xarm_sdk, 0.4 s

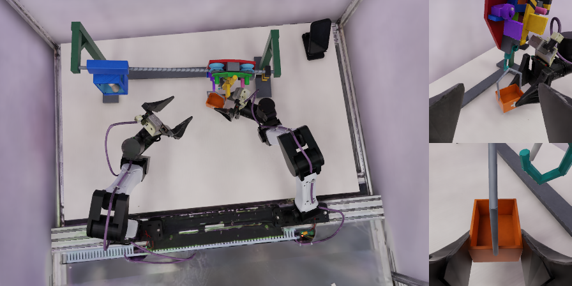R 439 -50 78, 47 88 -7, 88 -48 -2, 52. L 380 91 247, 58 -78 23, -80 -60 1, 85. Camera 40 21 1391, 19 -3 -98, -10 -99 1
right.set_servo_cartesian([438.8, -49.9, 78.5, -166.5, -85.6, 48.2])
right.set_gripper_position(512)
left.set_servo_cartesian([380.1, 90.8, 246.6, 1.5, -76.7, 125.2])
left.set_gripper_position(840)

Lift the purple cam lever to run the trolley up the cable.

right.set_servo_cartesian([441.6, -54.5, 80.3, -184.1, -86.3, 66.0])
right.set_gripper_position(103)
left.set_servo_cartesian([380.3, 91.1, 247.7, 0.5, -76.5, 126.3])
left.set_gripper_position(847)
